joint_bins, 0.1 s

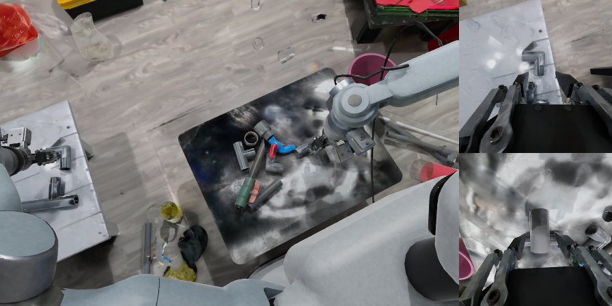R joints 39 42 -96 127 -18 13 -64, 285 -157 316, 0 0 -100, -6 100 0, 60. L joints 120 43 -30 -57 -108 25 40, 582 573 391, 33 -9 -94, -27 -96 0, 54. Camera 132 226 1215, 28 -13 -95, -44 -90 0

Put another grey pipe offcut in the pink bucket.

128 128 128 128 128 128 128 71 128 128 128 128 128 128 128 138
